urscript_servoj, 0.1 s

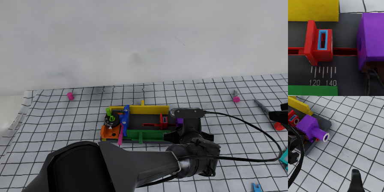R joints -30 73 -45 57 58 -89, 308 -302 205, 62 44 -65, 51 -86 -9, 47. L joints -62 126 -86 62 47 -103, 348 -78 62, 72 -2 -70, -4 -100 -1, 20. Camera 24 39 577, 69 2 -72, -1 -100 -4
servoj([-0.5215, 1.2709, -0.7859, 1.0010, 1.0154, -1.5540]) # right
rq_move(135) # right
servoj([-1.0781, 2.1984, -1.4948, 1.0800, 0.8284, -1.7932]) # left
rq_move(205) # left

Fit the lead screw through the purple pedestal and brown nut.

servoj([-0.4970, 1.3713, -0.8790, 0.8719, 0.9583, -1.4165]) # right
rq_move(151) # right
servoj([-1.1057, 2.1281, -1.4423, 1.0366, 0.8583, -1.7668]) # left
rq_move(207) # left
